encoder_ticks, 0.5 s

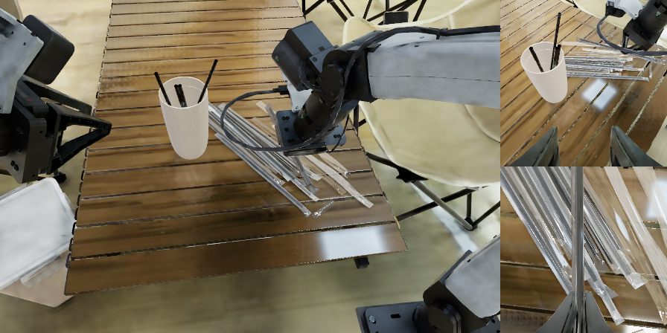R joints 32 91 60 -42 4 24, 293 -141 89, 29 10 -95, 13 -99 -7, 7. L joints -35 44 53 -42 11 7, 197 134 277, 56 -63 -53, -74 -67 0, 35. Camera -88 -1 563, 59 -10 -80, -10 -99 5
2409,3081,2736,1569,2092,2325,7,1655,2544,2649,1568,2178,2130,35

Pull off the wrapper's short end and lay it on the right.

2301,3064,2772,1420,2102,2636,3,1416,2623,2467,1927,2018,2028,36
